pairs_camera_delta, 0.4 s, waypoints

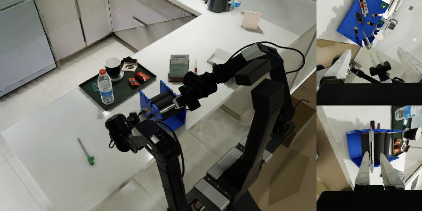R 77 -8 1278, -61 31 73, -46 -89 -1, 21. L -66 67 1203, 27 -37 89, -28 -91 -29, 96. Camera 1148, 0 -66 -75

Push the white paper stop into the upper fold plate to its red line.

R: position x=+25 y=-22 z=-18 rotation rx=-1.0 ry=+2.0 rz=+11.4 grip=+12 | L: position x=+0 y=+0 z=+0 rotation rx=+0.0 ry=+0.0 rz=+0.1 grip=+1
